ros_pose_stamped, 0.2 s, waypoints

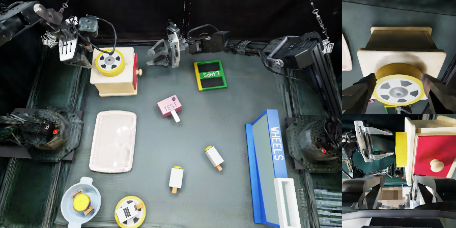R 258 130 134, -30 95 0, -1 -1 -100, 47. L 234 328 164, 4 -33 -94, 99 10 1, 60. Camera -201 28 784, 36 2 -93, 4 -100 -1
right_pose: {position: {x: 0.2578, y: 0.1296, z: 0.1344}, orientation: {x: -0.701, y: -0.103, z: 0.113, w: 0.697}}
right_gripper: {position: 0.0470}
left_pose: {position: {x: 0.2342, y: 0.3282, z: 0.1640}, orientation: {x: 0.660, y: 0.732, z: -0.111, w: 0.127}}
left_gripper: {position: 0.0605}

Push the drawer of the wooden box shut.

right_pose: {position: {x: 0.2575, y: 0.1376, z: 0.1264}, orientation: {x: -0.701, y: -0.104, z: 0.110, w: 0.697}}
right_gripper: {position: 0.0465}
left_pose: {position: {x: 0.2342, y: 0.3282, z: 0.1636}, orientation: {x: 0.665, y: 0.728, z: -0.110, w: 0.126}}
